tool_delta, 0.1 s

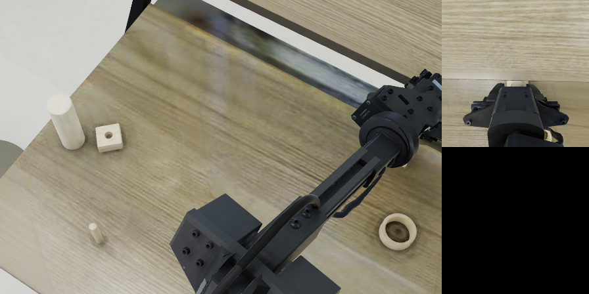R 210 670 365, 16 92 36, 87 4 -50, 32. Camera 748, 0 89 45, 100 0 0

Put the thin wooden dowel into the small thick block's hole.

R473466476501496485496
